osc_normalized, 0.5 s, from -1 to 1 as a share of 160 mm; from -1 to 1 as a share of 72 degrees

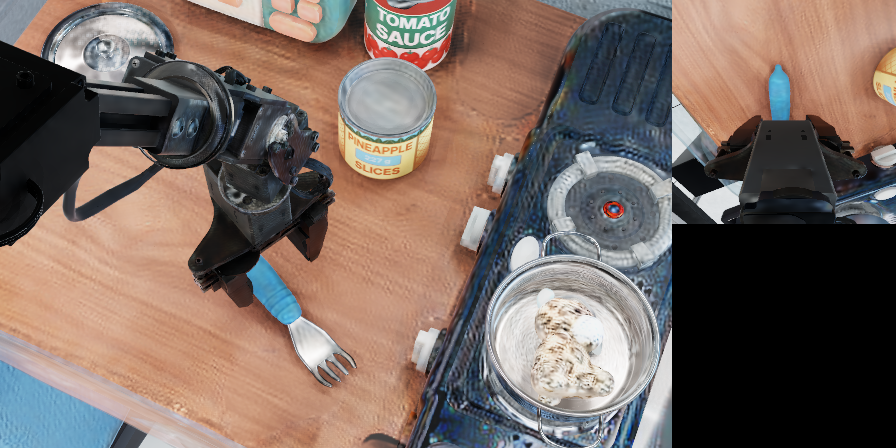R 270 5 44, 1 -1 -100, 92 -40 1, 42. Camera 22 -177 666, 41 22 -88, 47 -88 0

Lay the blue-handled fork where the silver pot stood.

[0.009, -0.003, -0.051, 0.000, -0.004, -0.001, -0.64]
